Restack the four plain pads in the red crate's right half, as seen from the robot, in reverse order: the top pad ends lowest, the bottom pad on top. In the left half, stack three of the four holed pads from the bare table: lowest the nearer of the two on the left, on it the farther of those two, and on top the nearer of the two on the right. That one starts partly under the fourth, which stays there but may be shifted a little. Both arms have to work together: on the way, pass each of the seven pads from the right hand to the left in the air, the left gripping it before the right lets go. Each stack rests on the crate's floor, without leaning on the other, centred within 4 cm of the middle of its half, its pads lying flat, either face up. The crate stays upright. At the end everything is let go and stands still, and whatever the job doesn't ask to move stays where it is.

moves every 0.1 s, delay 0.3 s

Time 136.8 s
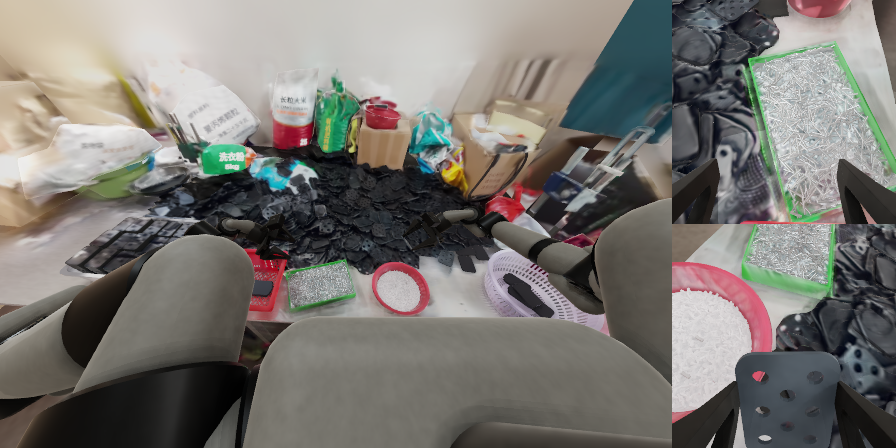C546 R558623355417553483469481593054e605563283 L472624347583556499497501400069e417568263

R447482503487512524490 L573486518500500472500
R455483504490511521490 L563487515500500476500
R462486502491509518490 L554489514501500480500
R475490501494506512490 L536490511501500487500
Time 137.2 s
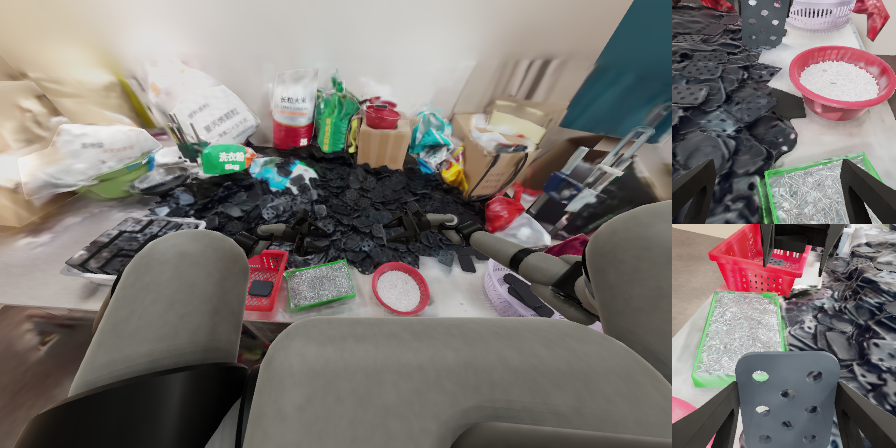C546 R537616357402520492491492599054e602569282 L500622354597522499499500400073e431584268

R484492501496503508490 L523492507501500491500
R492494501498502504490 L511495503501500496500
R496496501 L502498502
R499496501 L499498502
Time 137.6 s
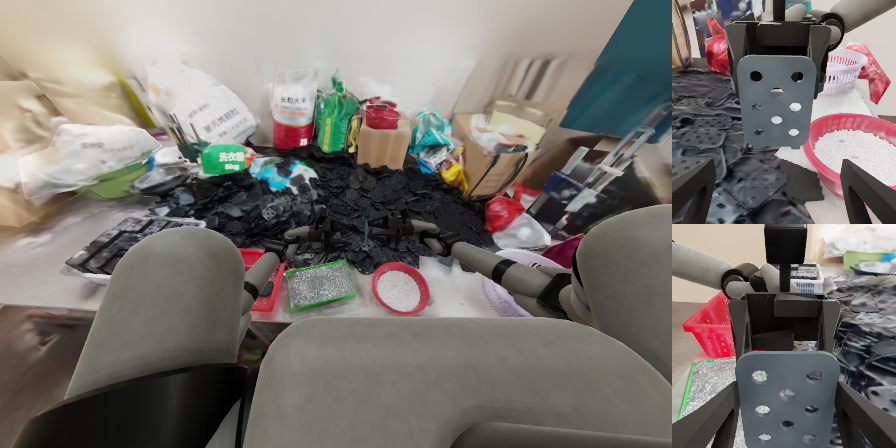C546 R526613357400502501501500600054e600574280 L517619357600502499499500400073e444592273

R500497501 L499499501
R500497501
R500497500 L499498501
R500498500 L499498501
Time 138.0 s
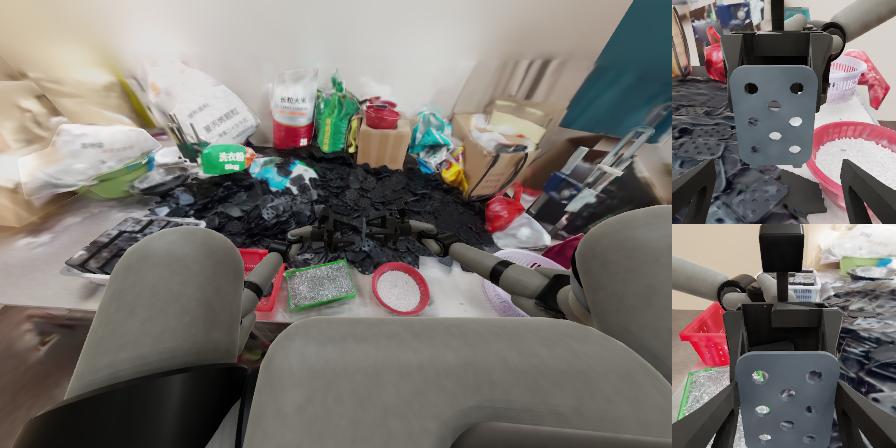C546 R525612358400501501501500600054e600574280 L517619357600501499499500400073e446592274

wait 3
L509500501
L516501501
L520499502
L513501500
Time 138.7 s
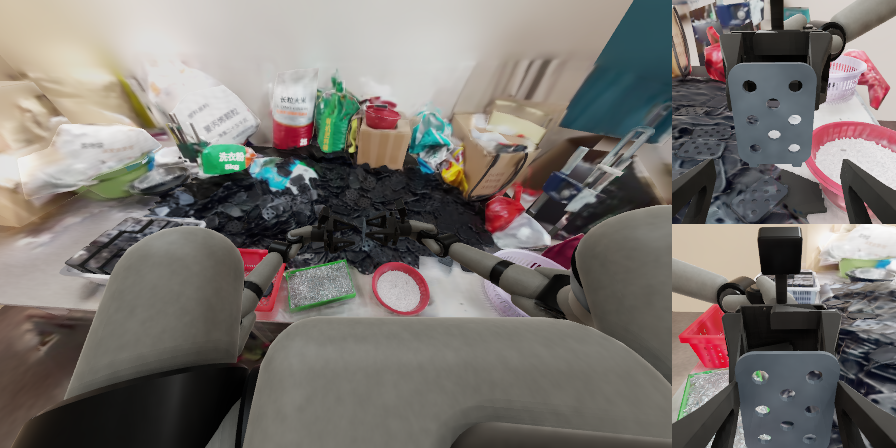C546 R525612358400501502502500600054e600574280 L518619357600501499499500400073e446593274

L509501501
L509502501
L511501500
L510501500
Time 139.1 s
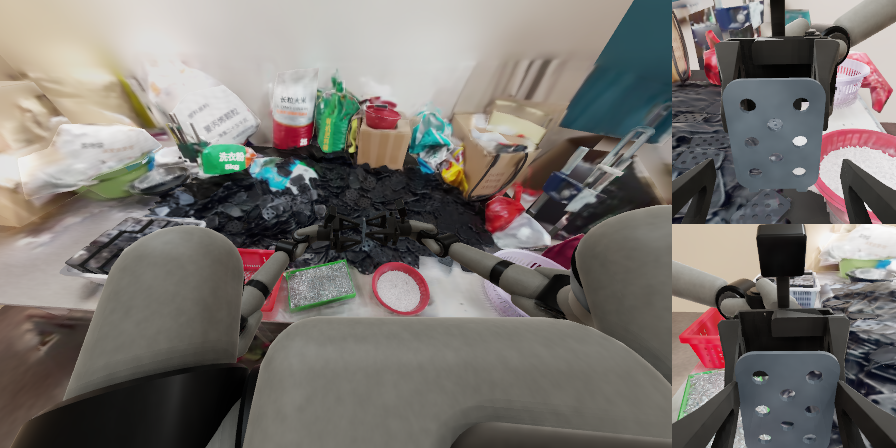C546 R525612358400501502502500600054e600574280 L523618358600501499499501400073e448593275

L509502501
L509502500
L509501500
L506501500499500500472
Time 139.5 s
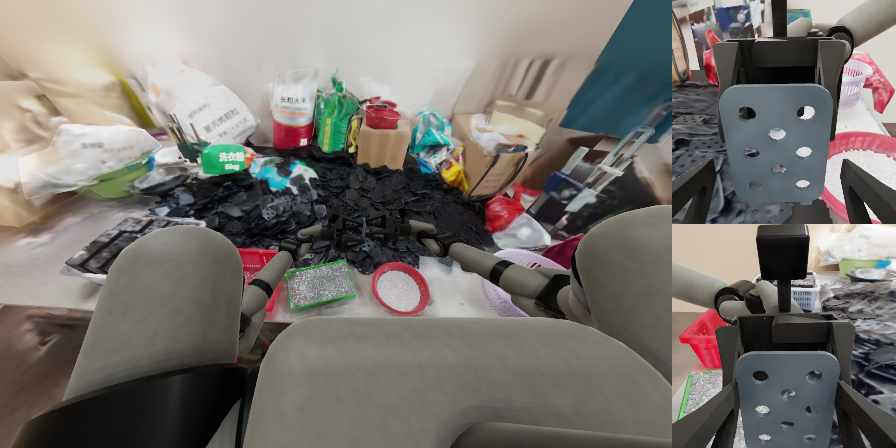C546 R525612358400501502502500600054e600574280 L526618358600501499499501400073e450593275

L504501500499500500472
L502502500499500500484
L501502500499500500492
L501502500499500500492
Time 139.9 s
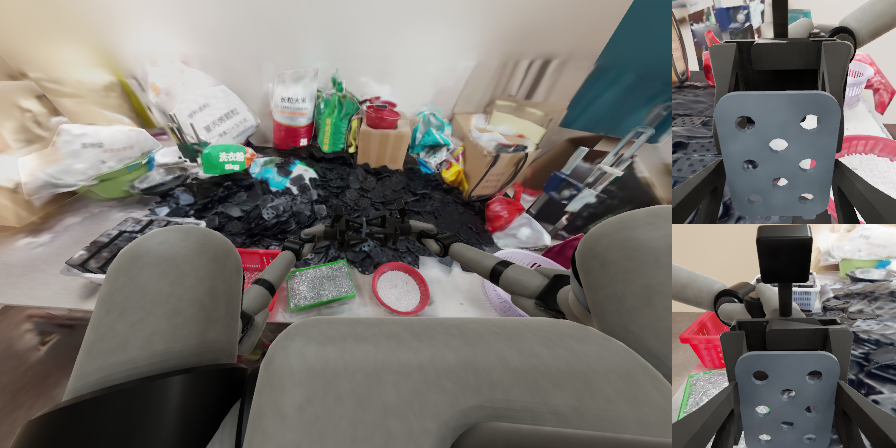C546 R525612358400501502502500600054e600574280 L528618358600500499499501400054e451594276

L501501500500500500492
hold
hold
hold
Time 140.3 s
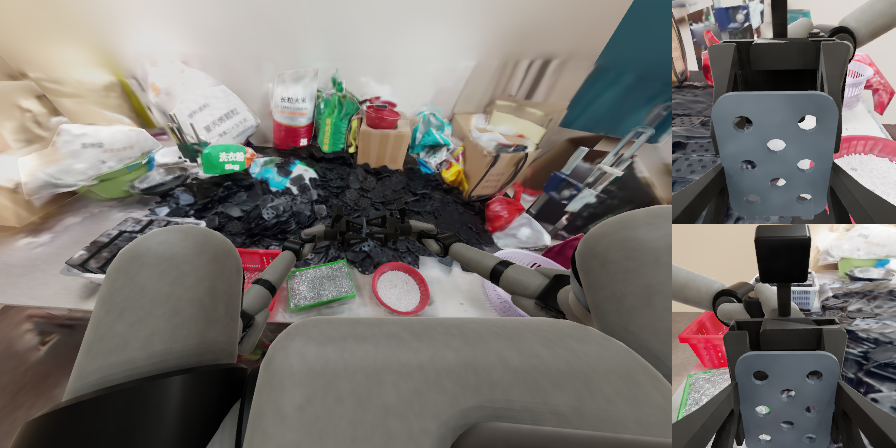C546 R525612358400501502502501600054e600574280 L528618358600500499499501400054e451594276

hold
R499499500500500500514
R499499500500500500510
R499499500500499501507
L500498500
L500498500
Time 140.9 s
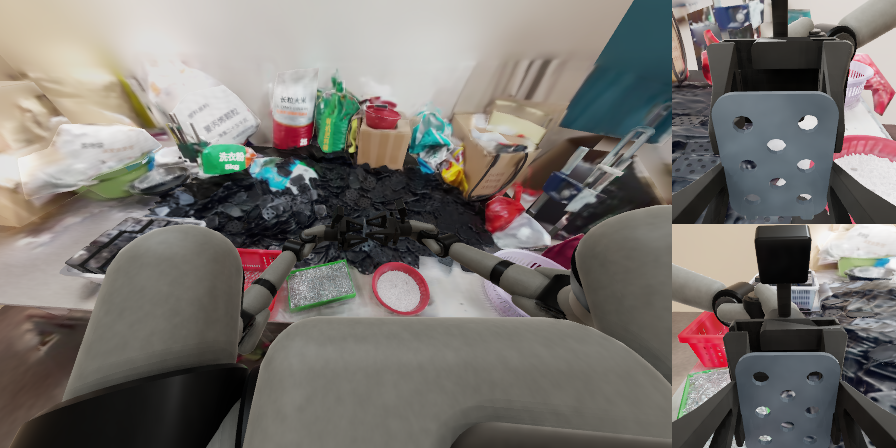C546 R525612358400501502502501600063e600574280 L528619358600501499499500400054e451594276

R502501500 L500498500
R503501500 L494498500
R503501500 L487498499
R505500500 L469500497500500504490
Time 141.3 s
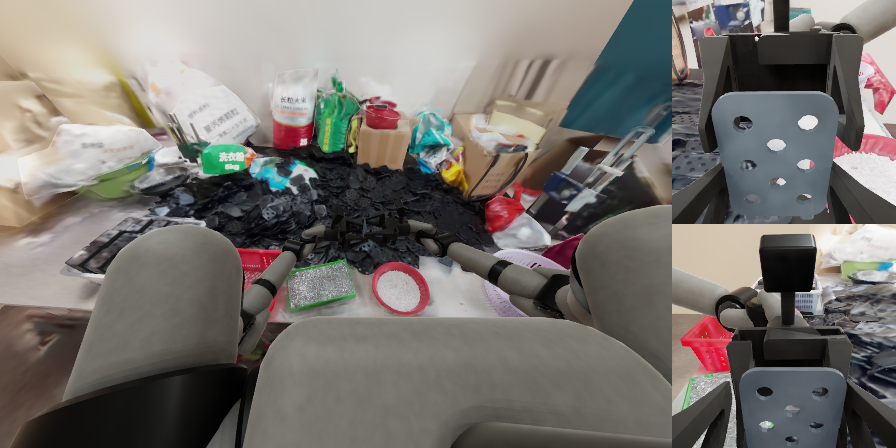C546 R524612358400500501501501600063e599575280 L528619358600501499499500400054e450593276

R506500500 L454503495500500507490
R509499500501500500504 L435507493500499516490
R511499501 L428512486500500523490
R514500501500501500506 L422512483500500527490
R517501500 L420513484500499527490
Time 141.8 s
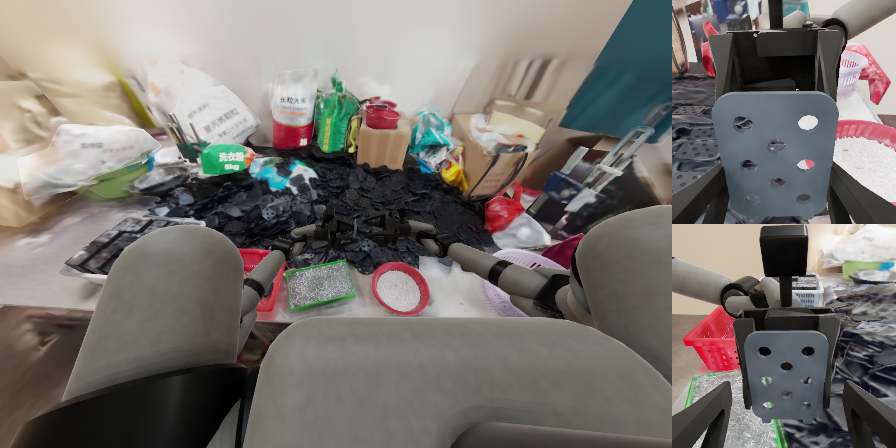C546 R525611357400499500500501600064e600574280 L514620356599510498498501400054e441589273

R519501499500500499507 L421513482500500527490
R521501500500500499505 L422513482499500527490
R523501500500501499508 L422512483500500528490
R524501500500501500506 L423511483500500528490
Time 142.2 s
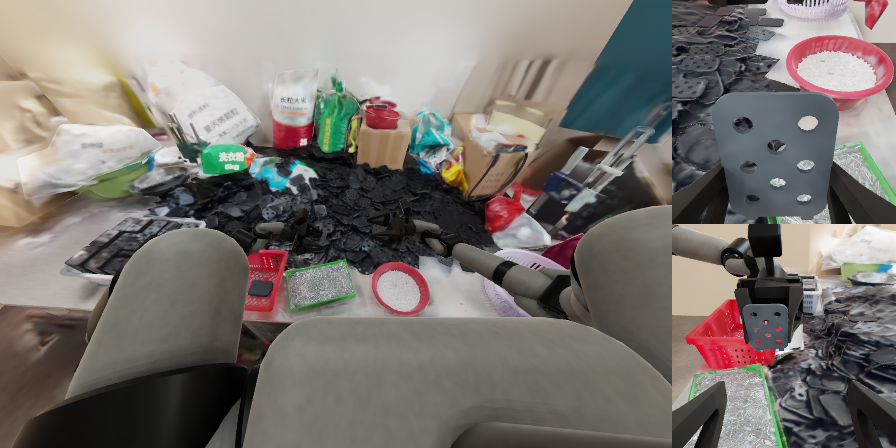C546 R530611357400499500500501600072e601574279 L485624350590544498497502400054e422575266

R523501499500500500507 L423510482500500528490
R522501499500500500505 L423510482500500527490
R519500500501500499506 L423509482500501527490e488458492
R517501500 L424508482500501527490
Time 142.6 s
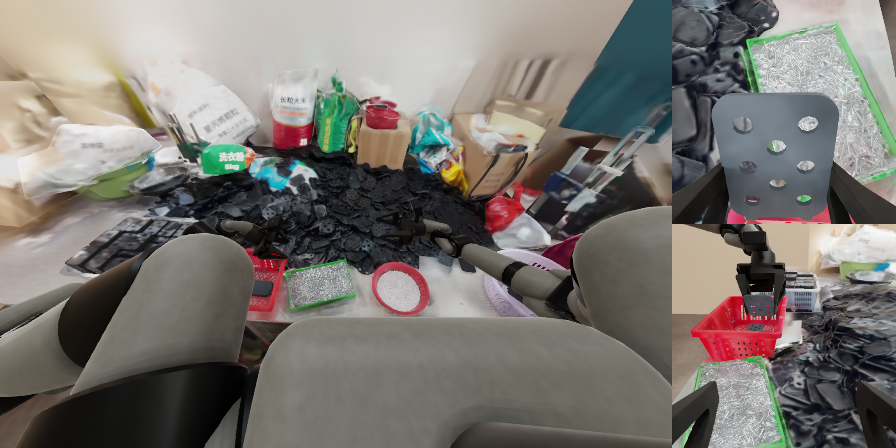C546 R538611358400499501501501600080e602573279 L454628344568574499497501400054e412558261

R515501500 L425509481500502527490
R513500500 L425508480500502526490
R511500499 L435506484500501523490
R509500499 L442505486500500520490
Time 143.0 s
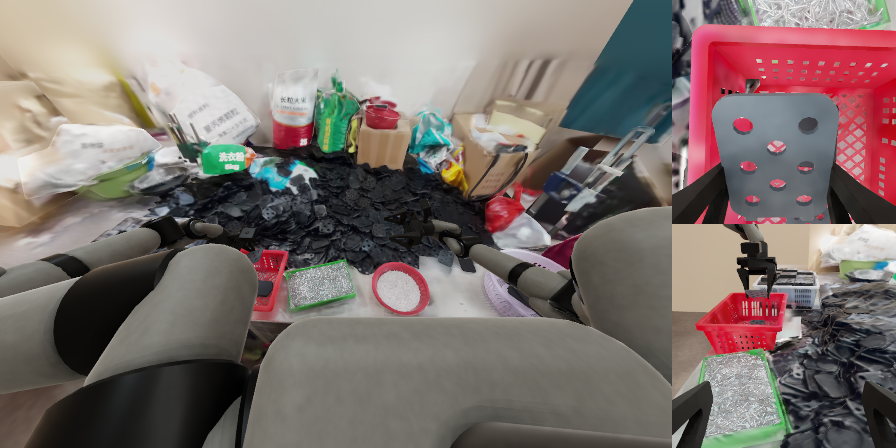C546 R544611358400500500500500600086e603572278 L424632338536593500496501400054e408542259

R507501499500500500505 L462505488499500513490
R506501500500501500505 L473504490499499509490
R503500500 L487501496500500505490
R502500500 L493500497
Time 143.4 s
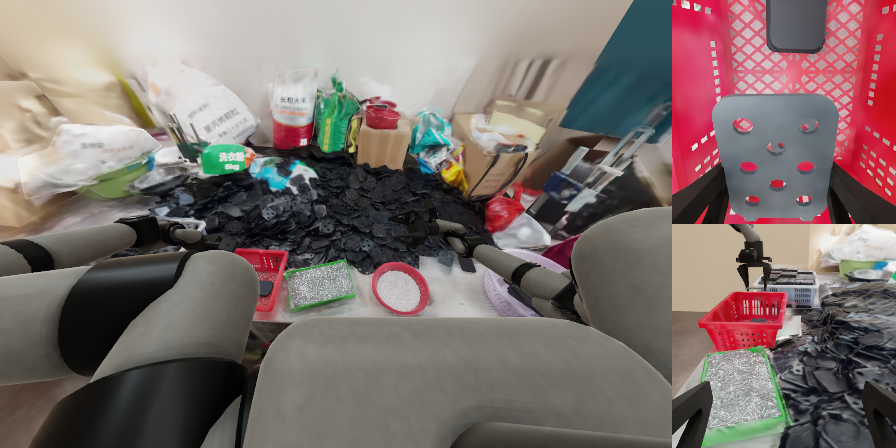C546 R547611358400500500500500600087e604572278 L403634333511599501494502400054e407533259

R502500500 L498501498
R502500500 L498501498
L498500499
L498500499
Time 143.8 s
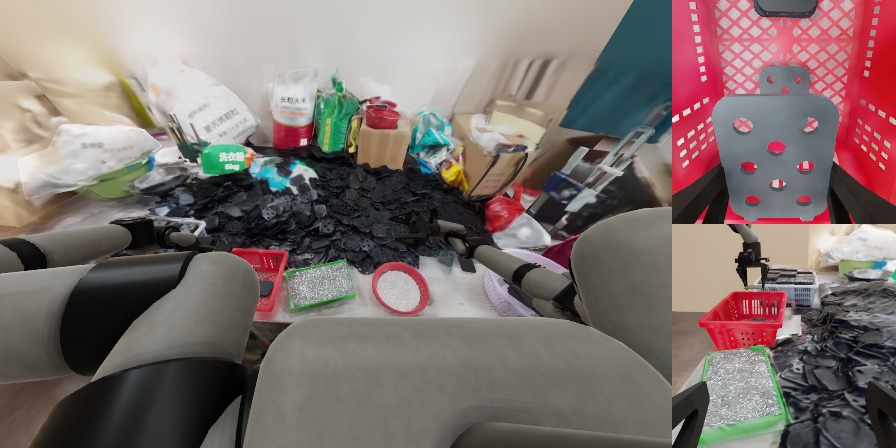C546 R548612357400499501501500600090e604572278 L401634333507600501494502400054e408532260

L498500499
hold
hold
hold
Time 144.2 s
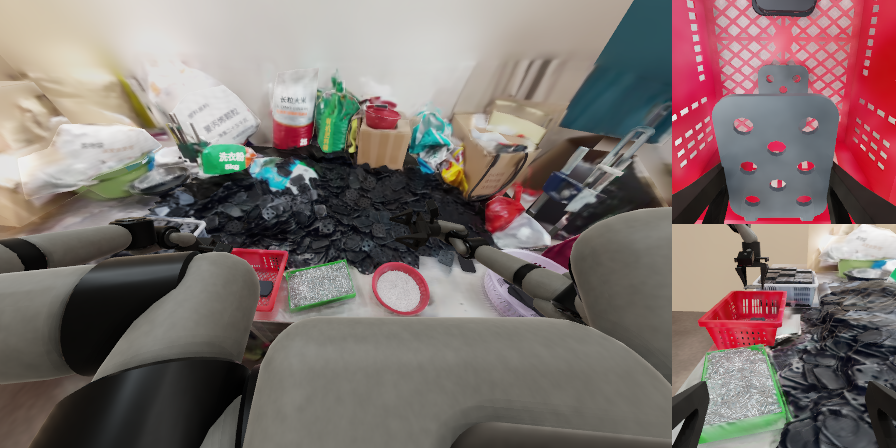C546 R548612357400500501501500600090e604572277 L400634333507600501494501400054e408532260

hold
L499505500
L498511500500500502490
L498526498499500503490
L500536500500500503490
L502549497500499502490
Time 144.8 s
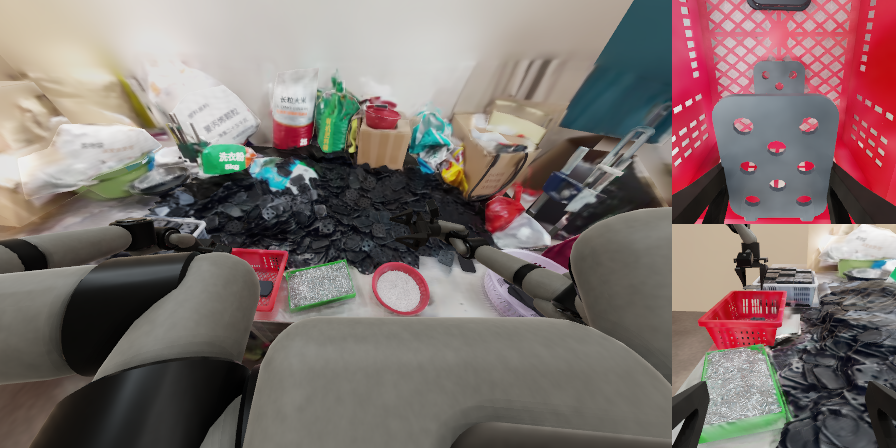C546 R548612357400500501501500600090e604572277 L399636332504600500494500400054e407536259

L504556495
L506545498
L509530502
L505512508
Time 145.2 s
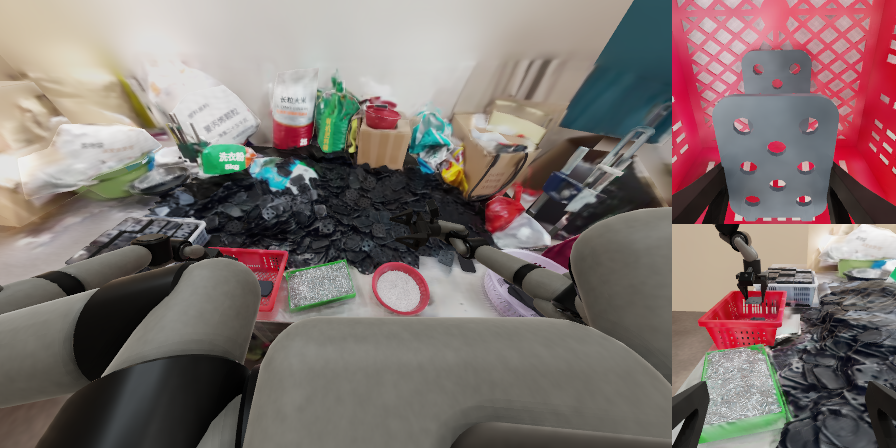C546 R548612357400500501501500600090e604572277 L396653331497600500493500400054e409552256

L503506508
L502504504
L504503503
L503501502
